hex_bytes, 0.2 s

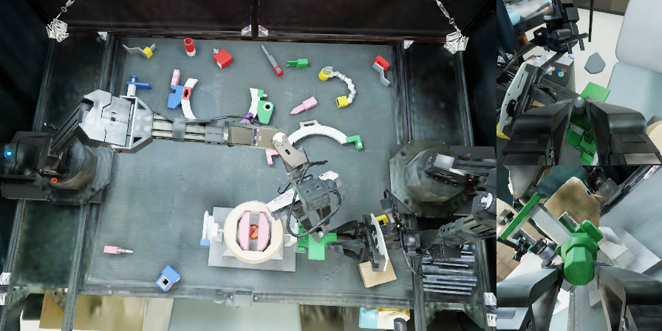R 184 887 71, -100 1 6, 5 69 72, 28. L 146 793 76, 41 45 -80, -89 0 -45, 12. Camera 1008, 0 96 27, 100 0 0

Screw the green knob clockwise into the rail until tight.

7F77FC8088087FFCE8FFF800800800800800800FFF
